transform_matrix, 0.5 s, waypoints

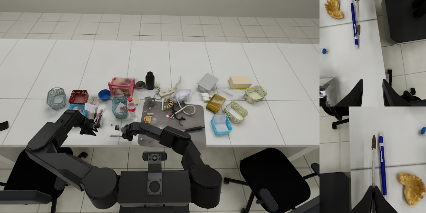R 412 220 48, 6 56 -83, 100 -10 1, 4. L 404 397 120, -6 -41 -91, -99 15 0, 27. Camera -140 4 1212, 57 -3 -82, -2 -100 3
right matrix: 0.077 0.995 0.060 0.412 0.822 -0.097 0.561 0.220 0.564 0.006 -0.826 0.048; gripper: 0.004
left matrix: -0.139 -0.988 -0.060 0.404 -0.902 0.152 -0.405 0.397 0.410 -0.002 -0.912 0.120; gripper: 0.027

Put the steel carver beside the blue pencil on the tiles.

right matrix: 0.076 0.996 0.047 0.404 0.831 -0.089 0.549 0.225 0.551 -0.002 -0.835 0.020; gripper: 0.000
left matrix: -0.138 -0.989 -0.061 0.404 -0.902 0.151 -0.405 0.397 0.409 -0.001 -0.912 0.120; gripper: 0.029
